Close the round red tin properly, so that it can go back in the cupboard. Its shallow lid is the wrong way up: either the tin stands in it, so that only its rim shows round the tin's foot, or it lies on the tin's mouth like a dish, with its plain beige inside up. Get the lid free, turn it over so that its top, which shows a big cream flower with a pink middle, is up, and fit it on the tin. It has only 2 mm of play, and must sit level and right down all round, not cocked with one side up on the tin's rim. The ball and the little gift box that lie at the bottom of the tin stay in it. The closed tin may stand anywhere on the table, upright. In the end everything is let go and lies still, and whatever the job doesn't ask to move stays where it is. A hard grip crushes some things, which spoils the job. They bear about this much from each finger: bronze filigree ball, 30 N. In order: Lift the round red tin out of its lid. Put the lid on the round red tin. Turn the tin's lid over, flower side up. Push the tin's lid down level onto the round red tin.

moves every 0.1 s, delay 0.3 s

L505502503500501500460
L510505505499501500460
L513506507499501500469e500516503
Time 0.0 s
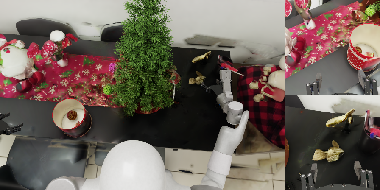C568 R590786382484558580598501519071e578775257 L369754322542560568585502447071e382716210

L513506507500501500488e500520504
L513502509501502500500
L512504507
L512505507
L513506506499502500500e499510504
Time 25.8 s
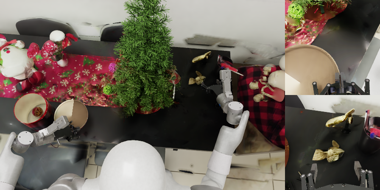C568 R590786382484558580598501519071e578775257 L428790321566565538550500414002e378724220

L498485501500499500498
L498485501
L499485500
L498485501
L498487501501499500498
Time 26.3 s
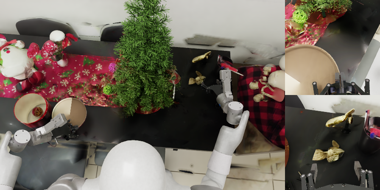C568 R590786382484558580598501519071e578775257 L428783321566565539551499414002e379725218

L494489502501497500498e504505494
L491490502500496500498
L489490504500496500498
L489490504501496500498
L487490504501496500498
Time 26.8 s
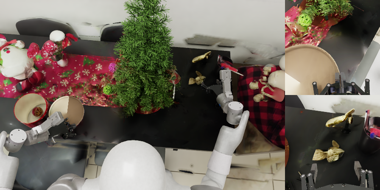C568 R590786382484558580598501519071e578775257 L426777321565565540554499416002e380725216

L492493502
L491497503500497500498
L488499504500495500498
L484499505500494500498
L484498504500494500498
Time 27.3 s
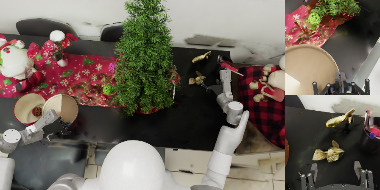C568 R590786382484558580598501519071e578775257 L421773323562565544558500419002e381726214

L484498504501494500498
L485499505501495500498
L486499505500495500498
L486499505500495500498
L485499504501495500498
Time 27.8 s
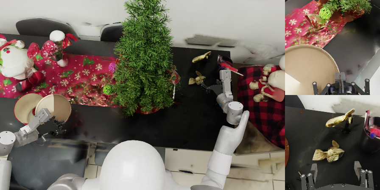C568 R590786382484558580598501519071e578775257 L413773324557565550566499425002e383727212

L484499504501494500498
L484499505501494500498
L485499505500494500498
L485499505500495500498
L485499505501495500498
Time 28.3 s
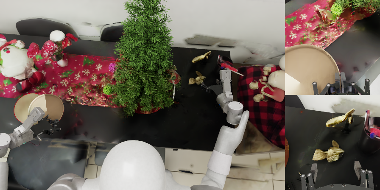C568 R590786382484558580598501519071e578775257 L407773326553565555572500431002e384728211

L490499503501496500498
L490499503500496500498
L487499504500496500498
L484499505500495500498
L485499505501495500498
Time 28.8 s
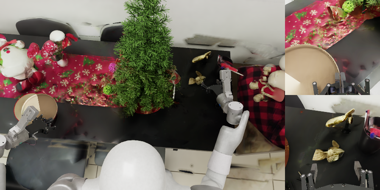C568 R590786382484558580598501519071e578775257 L400774327548565559578499437002e384728211

L485498505501495501498
L485499504500494500498
L485499504500494500498
L487503504501495500498
L489505503501496500498
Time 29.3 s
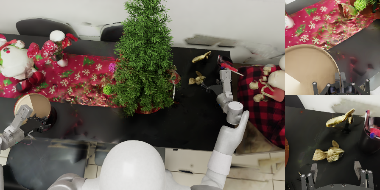C568 R590786382484558580598501519071e578775257 L393774329543565563583500444002e384729211

L492507502
L494505502500498500498
L497505502
L500506501
L500506501
